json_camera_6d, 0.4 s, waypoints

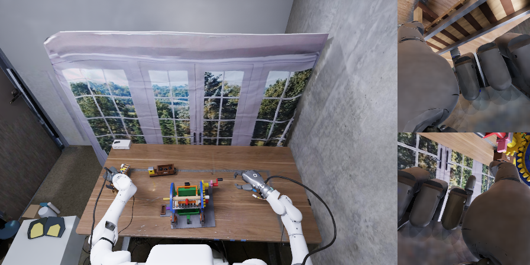R 218 285 1226, -47 34 81, 5 93 -36, 29, tips -72 -142 226, -70 -179 228, -35 -148 128, -15 -150 123, 1 -156 117. L -541 299 1437, 7 53 84, -96 -20 20, 47, tips -62 143 221, -62 202 222, -27 155 120, -5 155 118, 13 161 109. Camera 1312, -1 -70 -71
{"right": {"position": [0.218, 0.285, 1.226], "rotation": [0.881, 0.133, 0.455, 0.047, 0.930, -0.363], "gripper": 0.029, "thumb": [-0.072, -0.142, 0.226], "index": [-0.070, -0.179, 0.228], "middle": [-0.035, -0.148, 0.128], "ring": [-0.015, -0.150, 0.123], "little": [0.001, -0.156, 0.117]}, "left": {"position": [-0.541, 0.299, 1.437], "rotation": [-0.274, 0.822, -0.498, -0.959, -0.196, 0.205], "gripper": 0.047, "thumb": [-0.062, 0.143, 0.221], "index": [-0.062, 0.202, 0.222], "middle": [-0.027, 0.155, 0.120], "ring": [-0.005, 0.155, 0.118], "little": [0.013, 0.161, 0.109]}}

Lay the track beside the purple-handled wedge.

{"right": {"position": [0.218, 0.285, 1.226], "rotation": [0.881, 0.133, 0.455, 0.047, 0.930, -0.364], "gripper": 0.030, "thumb": [-0.072, -0.143, 0.226], "index": [-0.070, -0.179, 0.227], "middle": [-0.035, -0.148, 0.128], "ring": [-0.015, -0.150, 0.123], "little": [0.001, -0.156, 0.117]}, "left": {"position": [-0.532, 0.278, 1.403], "rotation": [-0.319, 0.816, -0.483, -0.944, -0.226, 0.241], "gripper": 0.000, "thumb": [-0.062, 0.142, 0.221], "index": [-0.062, 0.202, 0.222], "middle": [-0.027, 0.155, 0.120], "ring": [-0.005, 0.155, 0.118], "little": [0.013, 0.161, 0.109]}}
